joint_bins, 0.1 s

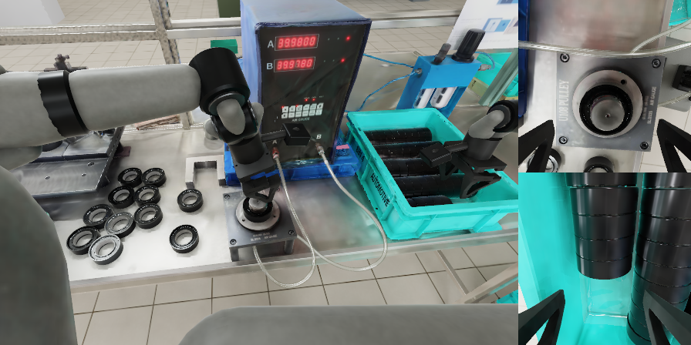R joints -64 65 -70 -79 -3 -1 -74, 464 -399 118, -14 -1 -99, 99 8 -14, 64. L joints -64 49 -64 -126 41 68 -29, 420 54 180, 8 -26 -96, -97 -25 -2, 83. Torso joints 709. Base. Camera 66 62 564, 70 -1 -71, -1 -100 0

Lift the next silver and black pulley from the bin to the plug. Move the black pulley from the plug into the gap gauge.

130 128 128 128 127 128 130 184 130 128 127 129 127 128 129 239 128 128 128 128
